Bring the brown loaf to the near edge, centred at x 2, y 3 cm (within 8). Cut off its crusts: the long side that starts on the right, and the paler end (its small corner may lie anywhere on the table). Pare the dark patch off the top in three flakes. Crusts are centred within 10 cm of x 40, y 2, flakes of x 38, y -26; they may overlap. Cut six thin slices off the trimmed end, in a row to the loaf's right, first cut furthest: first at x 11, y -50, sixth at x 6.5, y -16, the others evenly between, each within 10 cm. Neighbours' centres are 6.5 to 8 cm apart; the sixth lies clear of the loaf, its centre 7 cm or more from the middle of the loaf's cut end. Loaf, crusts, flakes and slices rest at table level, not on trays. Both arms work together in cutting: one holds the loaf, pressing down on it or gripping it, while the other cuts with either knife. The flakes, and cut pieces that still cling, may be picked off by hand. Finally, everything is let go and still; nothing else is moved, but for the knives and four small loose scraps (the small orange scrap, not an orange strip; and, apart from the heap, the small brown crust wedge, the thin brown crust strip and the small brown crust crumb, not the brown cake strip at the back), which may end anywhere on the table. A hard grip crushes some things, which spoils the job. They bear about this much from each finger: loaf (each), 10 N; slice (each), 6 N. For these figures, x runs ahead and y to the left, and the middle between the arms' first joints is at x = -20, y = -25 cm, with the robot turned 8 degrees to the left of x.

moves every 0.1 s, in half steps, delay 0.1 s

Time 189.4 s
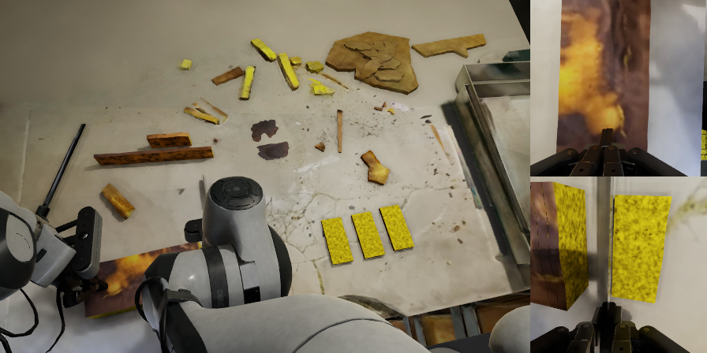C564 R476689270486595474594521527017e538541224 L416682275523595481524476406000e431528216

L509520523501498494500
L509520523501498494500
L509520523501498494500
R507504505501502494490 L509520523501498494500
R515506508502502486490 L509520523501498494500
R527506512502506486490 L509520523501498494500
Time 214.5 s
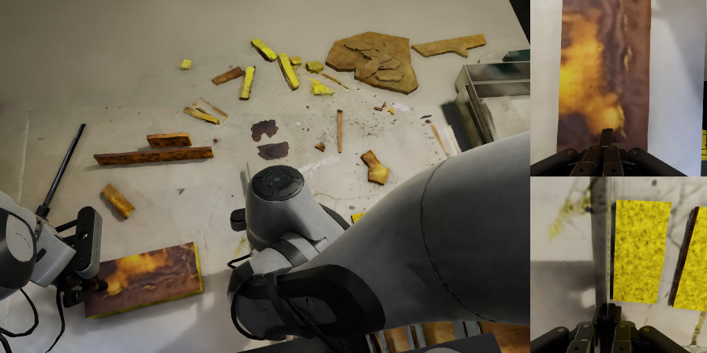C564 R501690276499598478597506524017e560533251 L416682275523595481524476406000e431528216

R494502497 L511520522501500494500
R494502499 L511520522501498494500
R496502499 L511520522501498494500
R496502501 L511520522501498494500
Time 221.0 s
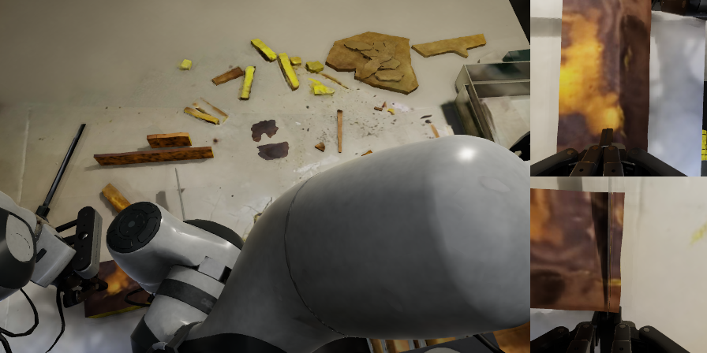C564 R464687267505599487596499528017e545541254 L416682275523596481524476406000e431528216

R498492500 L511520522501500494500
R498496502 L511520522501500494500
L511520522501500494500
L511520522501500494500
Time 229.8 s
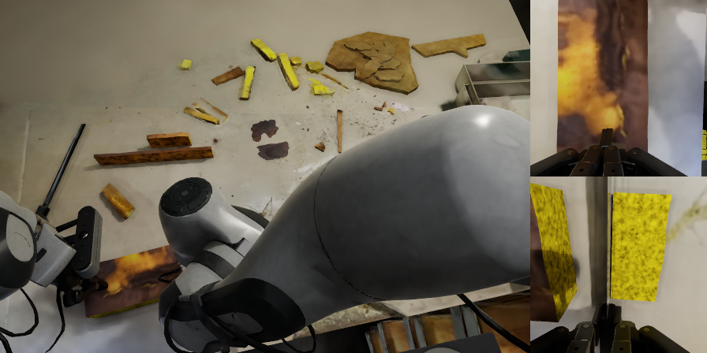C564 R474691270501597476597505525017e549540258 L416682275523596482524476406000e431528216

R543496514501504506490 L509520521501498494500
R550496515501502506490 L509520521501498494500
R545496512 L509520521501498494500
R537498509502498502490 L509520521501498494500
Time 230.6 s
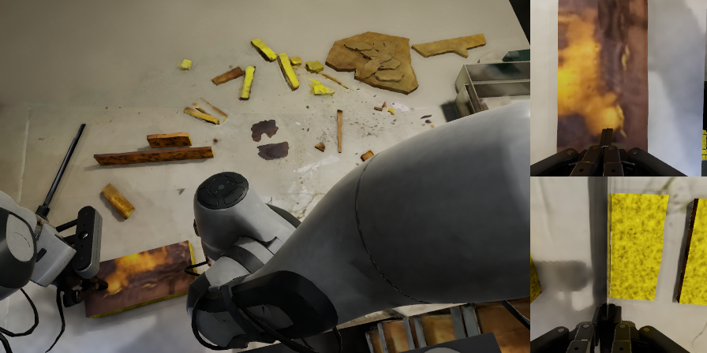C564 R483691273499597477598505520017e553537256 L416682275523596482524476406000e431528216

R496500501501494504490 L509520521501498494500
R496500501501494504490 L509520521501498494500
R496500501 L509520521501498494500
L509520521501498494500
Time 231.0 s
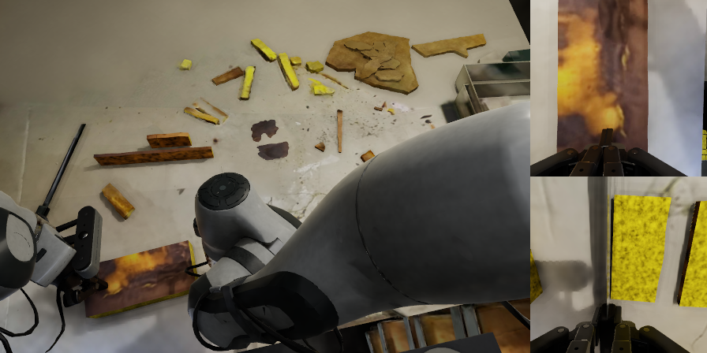C564 R483691273499597477598506521017e553537256 L416682275523596482524476406000e431528216

L509520521501498494500
L509520521501498494500
L509520521501498494500
R484498496501500496490 L509520521501498494500
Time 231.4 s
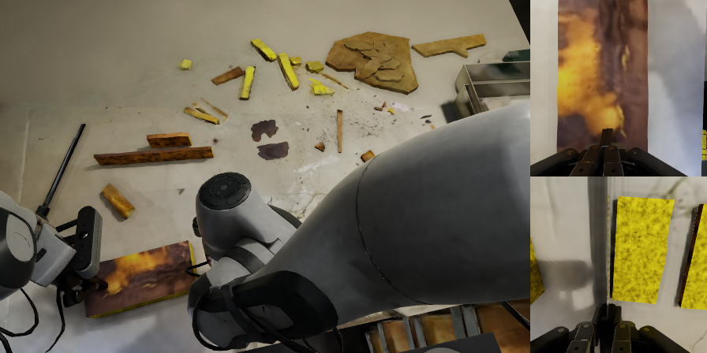C564 R483691273498597477597507522017e553537256 L416682275523596482524476406000e431528216

R471494494503498490490 L509520521501498494500
R459494492504496488490 L509520521501498494500
R452494496504496484490 L509520521501498494500
R463506503504498484490 L509520521501498494500
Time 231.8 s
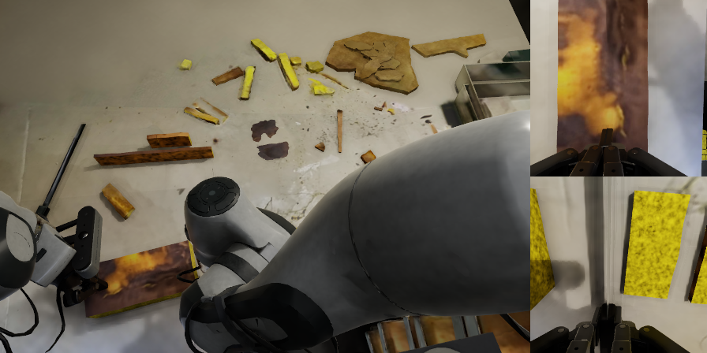C564 R480690271500598478597506524017e552537255 L416682275523596482524476406000e431528216

R478518511504500488490 L509520521501498494500
R490532515501502490490 L509520521501498494500
R498542518501502490490 L509520521501498494500
R496540518501502490490 L509500521501498494500
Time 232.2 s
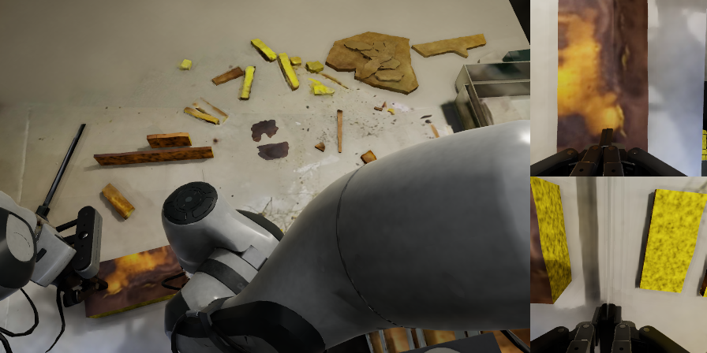C564 R477688270502598479597503526017e551538254 L416682275523596482524476406000e431528216

R492534517501502492490 L509478521501498494500
R490528515501502494490 L507450521501498494500
R490524515503502494490 L504424519501498494500
R490520515503502494519 L479404519508490503500
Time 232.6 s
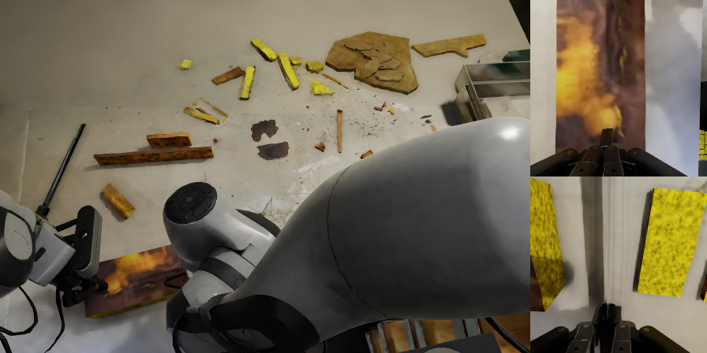C564 R477690270503598479597503526017e550539255 L417680274524595480524475406000e432527214

R490516515503502494519 L453394518512482514500
R490516513501502494519 L418394507519470527500
R495514507501502496509 L392398493521462535500
R501512504 L389412483521460537500
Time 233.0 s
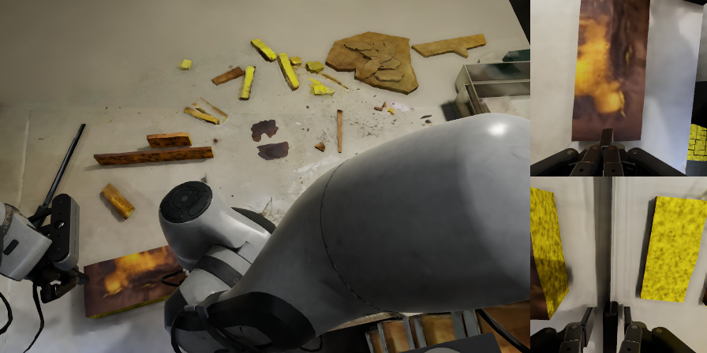C564 R475691272503598480597502525036e549539256 L408667276517598488536482408000e439527202

R504510503 L395422484519464535500
R504488503 L420438491516472528500
R504466501 L442452498513478522500
R506436503 L465466507510486514500
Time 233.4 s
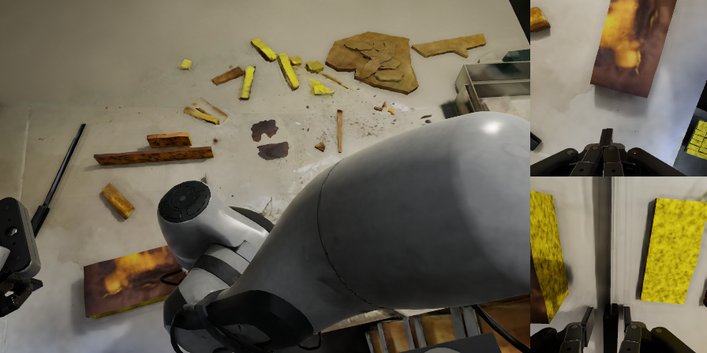C564 R476691272504598480597501524036e549539256 L396659272505600496551494414000e447527191

R510410503 L480476511507492509500
R531400510502498498500 L488482515505496507500
R550398517 L490482517503498505500
R598412540504498503500 L490482517
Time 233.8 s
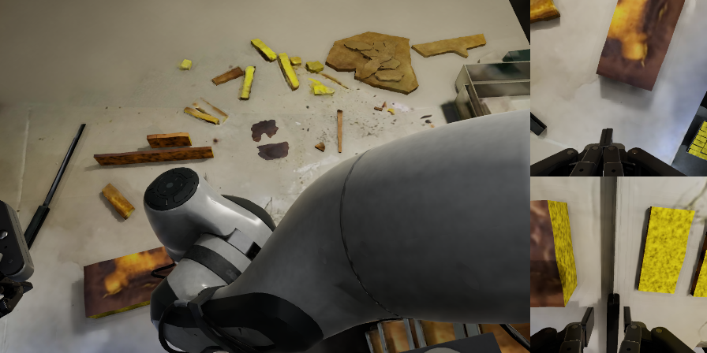C564 R476680274506598481597499525036e554536252 L393658271502600498554498416000e450528188

R640426557505496505500 L490482517
R676438570507494507500 L492482517
R692442573507492507500 L494484513
R694442569507492507500 L496488512
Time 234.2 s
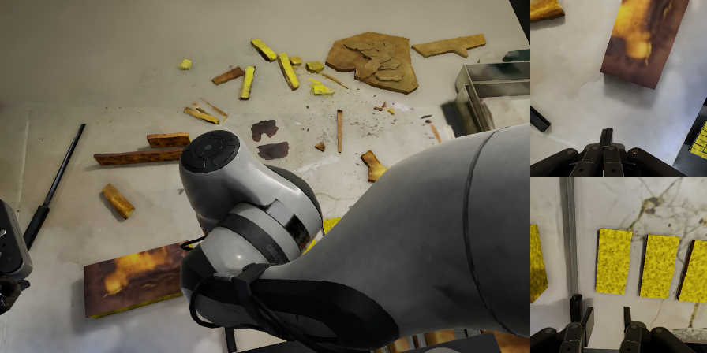C564 R495672287506599485596498528036e566530244 L392657272500600500555500416000e450528188

R689440564507492507500 L501494506
R685440564509492507500
R683442565509490507500 L504502499
R684444570511488508500 L504502499
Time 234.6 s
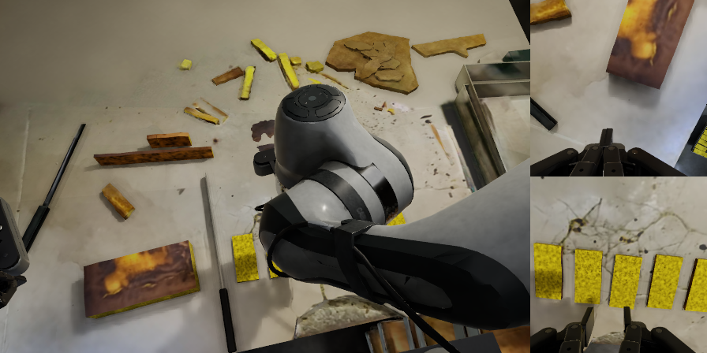C564 R522664300504599488596499529036e579527234 L392656273499600500555501416000e450528188

R684446570511488506500 L504502499
R682446569511488506500
R679446567511488506500
R663450561511488506500
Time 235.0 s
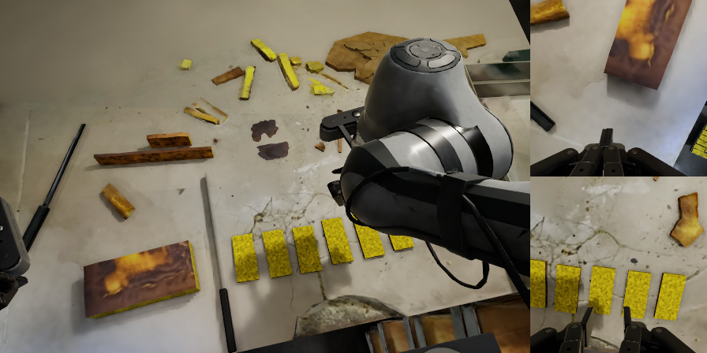C564 R545658313502600493595500532036e587526227 L392656273500600500555500416000e450528188

R650454555510488503500
R625460543508488503500
R604464538506490503500
R573470526504490503500
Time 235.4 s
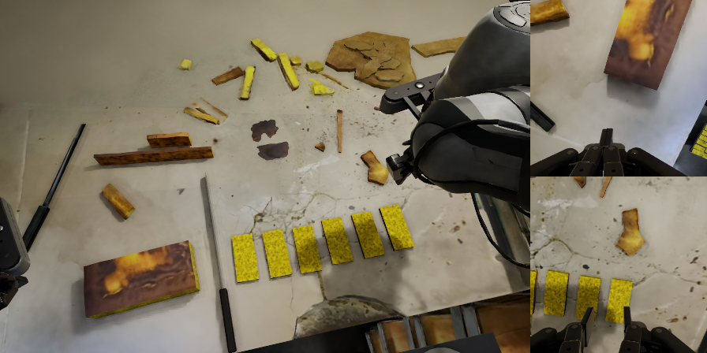C564 R568652323501600498594500535036e591527223 L392656273500600500555500416000e450528188

R554474517504492501500
R531482506502492500500
R518488498502492500500
R511490495500492500500
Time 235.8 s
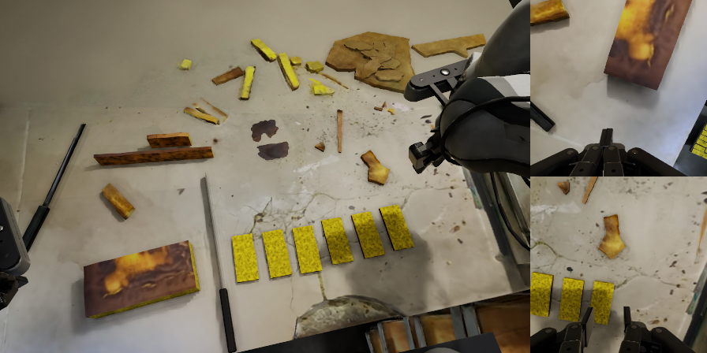C564 R575650327500600500593500536036e592527223 L392656273500600500555500416000e450528188

R509492493500492500500
R509492493500494500500
R509492493500494500500
R509490495
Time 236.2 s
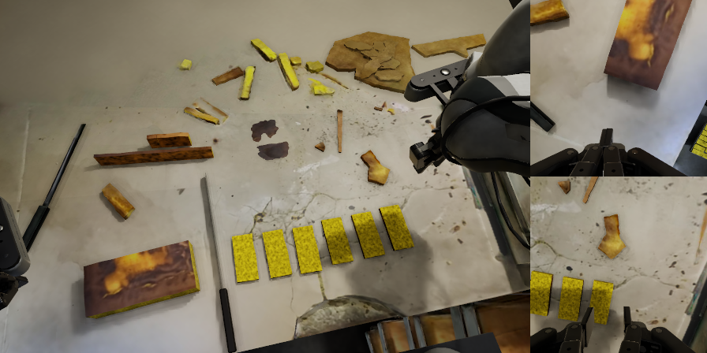C564 R576650327500600499593500537036e592527223 L392656273500600500555500416000e450528188

R507490495
R503492496
R499494496
R497498495
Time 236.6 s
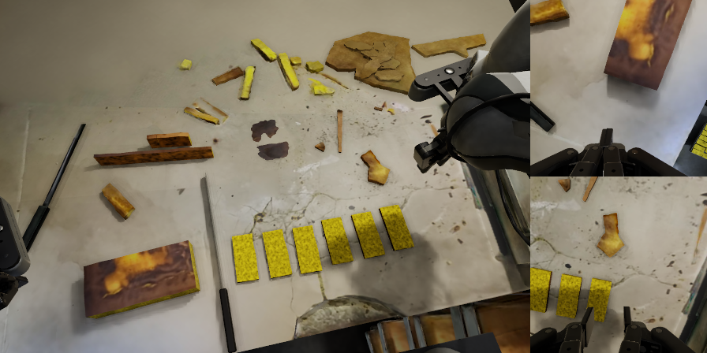C564 R577648327500600499592500539036e592527222 L392656273500600500555500416000e450528188

R497502495
R498504498
R500506498
R500506498
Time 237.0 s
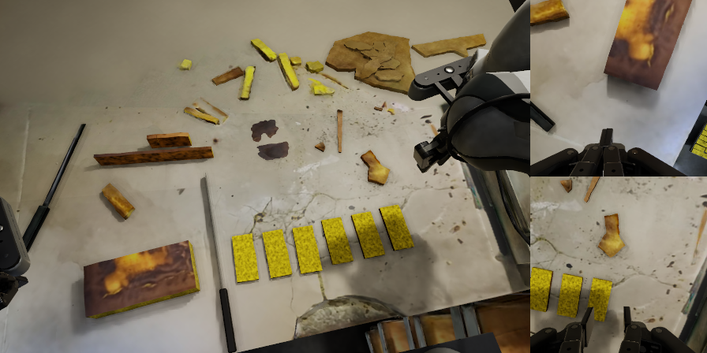C564 R577648327500600500592500539036e592527221 L392656273500600500555500416000e450528188

R500506498
hold
hold
hold
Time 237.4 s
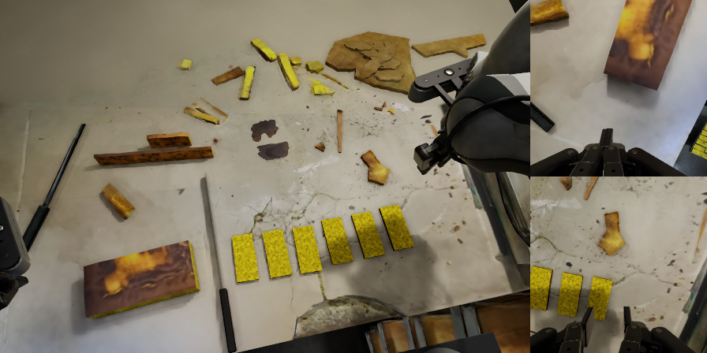C564 R577649326500600499592500539036e592527221 L392656273500600500555500416000e450528188

hold
hold
hold
hold
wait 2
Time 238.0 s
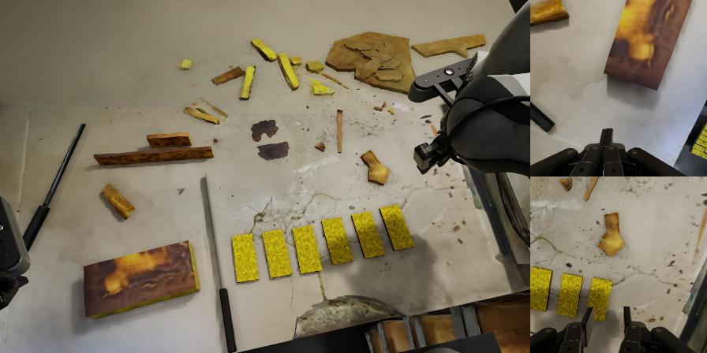C564 R577649326500600500592500539036e592527221 L392656273500600500555500416001e450528188

hold
R500500500500500500540 L500500500500500500540
R500500500500500500540 L500500500500500500540
R500500500500500500540 L500500500500500500540
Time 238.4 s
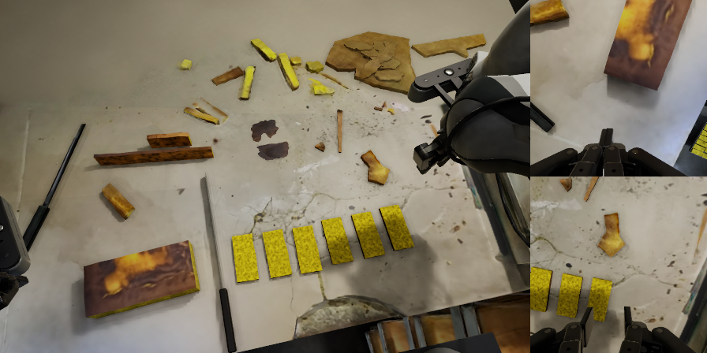C564 R577649326500600500592500539044e592527221 L392656273500600500555500416008e450528188

R500500500500500500538 L500500500500500500540
R500500500500500500525 L500500500500500500540
R500500500500500500511 L500500500500500500540
L500500500500500500535
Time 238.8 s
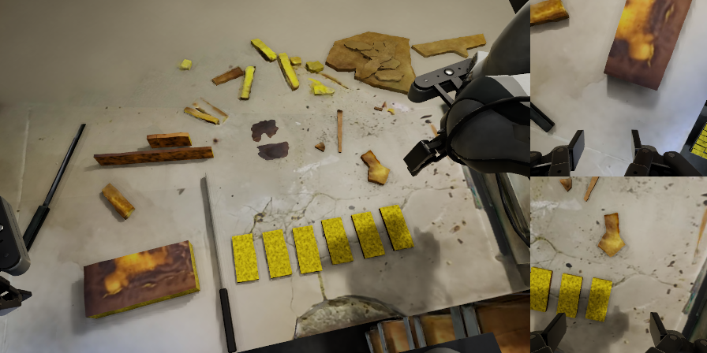C564 R577649326500600500592500539089e592527221 L392656273500600500555500416061e450528188

L500500500500500500522
L500500500500500500509
hold
hold
